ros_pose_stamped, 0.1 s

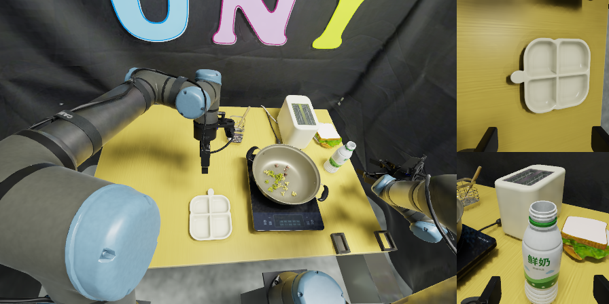R 422 -665 152, 78 45 -44, 51 -86 1, 88. L 409 -26 171, -44 0 -90, -90 0 44, 87. Camera 0 0 854, 56 -14 -82, -8 -99 12
right_pose: {position: {x: 0.4221, y: -0.6653, z: 0.1519}, orientation: {x: -0.819, y: -0.224, z: -0.511, w: 0.136}}
right_gripper: {position: 0.0876}
left_pose: {position: {x: 0.4086, y: -0.0259, z: 0.1705}, orientation: {x: 0.690, y: -0.687, z: -0.162, w: 0.159}}
left_gripper: {position: 0.0870}

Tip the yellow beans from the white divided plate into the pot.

finished: true
